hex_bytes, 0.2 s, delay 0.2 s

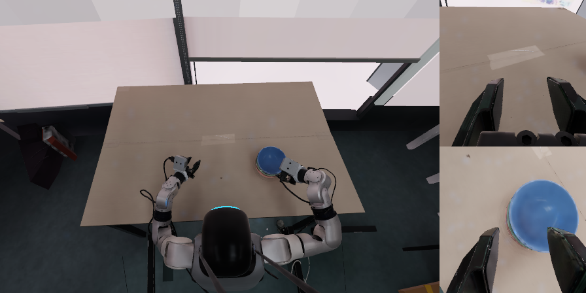R 247 793 323, -50 73 47, 47 -23 85, 41. L -99 858 395, 48 30 82, 88 -19 -44, 40. Camera 975, 1 88 48, 100 -1 0

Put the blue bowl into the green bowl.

done
